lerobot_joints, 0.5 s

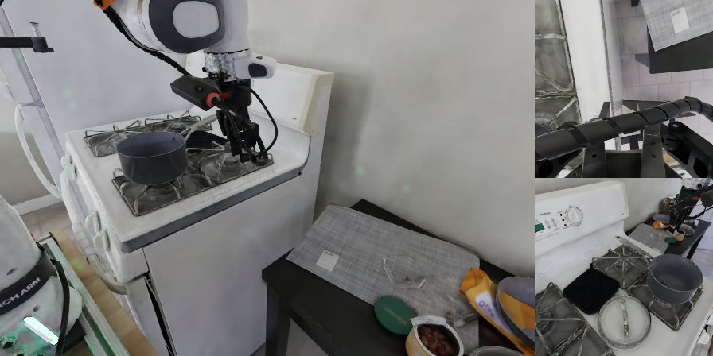R joints -7 -18 -3 -149 -1 138 3, 433 -77 141, 9 -1 -100, -21 -98 -1, 36. Camera 65 -474 404, 65 55 -52, 66 -75 2
{"j1.pos": -6.8, "j2.pos": -17.7, "j3.pos": -3.5, "j4.pos": -149.0, "j5.pos": -1.4, "j6.pos": 137.6, "j7.pos": 2.8, "grip.pos": 40}

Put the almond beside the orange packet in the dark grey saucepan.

{"j1.pos": -12.9, "j2.pos": 5.9, "j3.pos": -12.8, "j4.pos": -135.3, "j5.pos": 8.5, "j6.pos": 150.5, "j7.pos": -22.8, "grip.pos": 39}
